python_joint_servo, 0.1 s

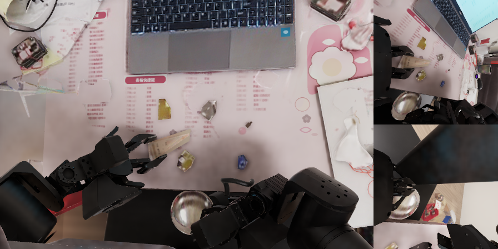R joints 24 -32 42 -91 27 -22 56, 0 -17 -3, -42 72 -56, 87 50 -1, 4. L joints 39 35 -27 -124 -13 31 -24, 172 78 19, 32 -57 -76, -88 -47 -2, 38. Camera 153 -203 853, 8 25 -97, 2 -97 -25
right.servo_j([0.419, -0.553, 0.734, -1.596, 0.471, -0.390, 0.984])
right.gripper.move(0.004)
left.servo_j([0.688, 0.613, -0.478, -2.162, -0.229, 0.539, -0.411])
left.gripper.move(0.038)

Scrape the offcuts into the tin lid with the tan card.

right.servo_j([0.422, -0.546, 0.737, -1.598, 0.479, -0.384, 0.977])
right.gripper.move(0.000)
left.servo_j([0.666, 0.632, -0.517, -2.166, -0.256, 0.550, -0.442])
left.gripper.move(0.033)
